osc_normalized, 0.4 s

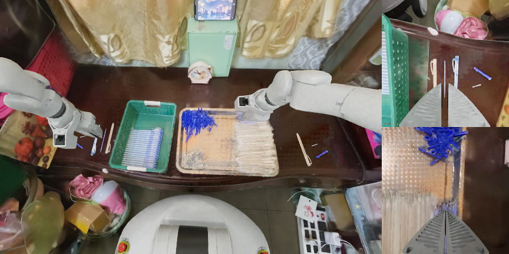R 662 -197 21, 27 13 -96, 96 6 28, 0. L 535 405 47, 14 0 -99, -6 100 0, 12. Camera 241 -4 722, 46 5 -89, 6 -100 -2

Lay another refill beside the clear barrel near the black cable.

[-0.007, 0.055, -0.008, 0.000, 0.004, 0.003, 1.00, 0.000, 0.000, 0.000, 0.000, 0.000, 0.000, 0.78]
